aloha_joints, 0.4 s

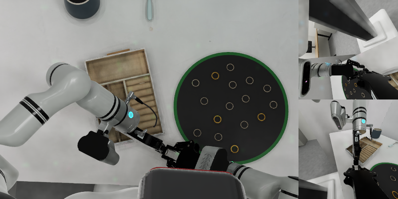R joints 6 96 19 102 8 -19 -172, 157 10 52, 24 67 -70, 94 -34 0, 18. L joints -21 -107 -61 -82 -76 75 -5, 163 29 59, -23 -65 -72, 25 67 -70, 1. Camera 76 50 1067, 20 2 -98, 10 -99 0
[-0.374, -1.873, -1.073, -1.426, -1.319, 1.312, -0.092, 0.02, 0.099, 1.671, 0.326, 1.772, 0.138, -0.328, -2.996, 0.29]

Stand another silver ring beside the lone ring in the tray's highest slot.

[-0.372, -1.873, -1.072, -1.426, -1.316, 1.311, -0.094, 0.00, 0.100, 1.669, 0.327, 1.776, 0.139, -0.332, -2.995, 0.50]
